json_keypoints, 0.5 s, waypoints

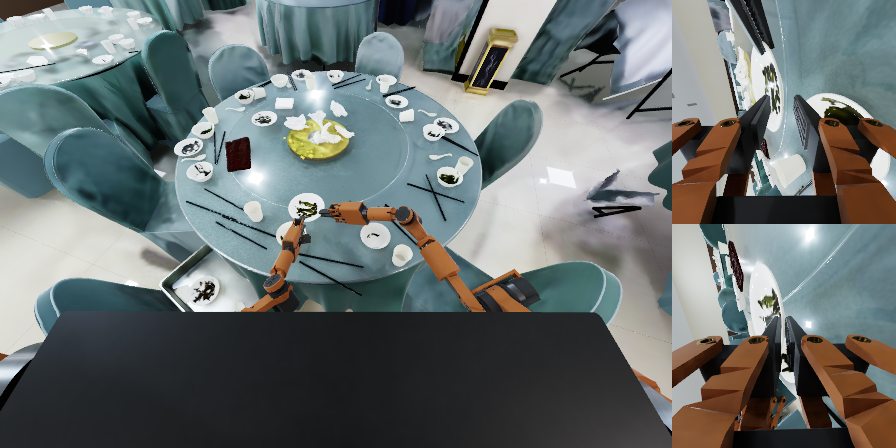R 570 42 100, 38 76 -52, -22 -47 -85, 4. L 526 120 99, 87 -9 -48, -48 6 -88, 27. Base. Camera 58 -1 823, 54 -1 -84, 0 -100 1
{"right": {"points": [524.3, -49.7, 162.5, 573.1, 47.6, 110.6, 567.7, 36.2, 89.7]}, "left": {"points": [421.5, 131.6, 156.9, 514.7, 121.7, 78.3, 537.3, 119.0, 119.5]}, "base": [0.0, 0.0, 0.000]}

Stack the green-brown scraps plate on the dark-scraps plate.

{"right": {"points": [524.4, -49.8, 162.5, 572.6, 46.5, 108.7, 568.2, 37.1, 91.6]}, "left": {"points": [427.4, 131.4, 153.4, 520.4, 121.4, 74.5, 543.3, 118.8, 116.3]}}
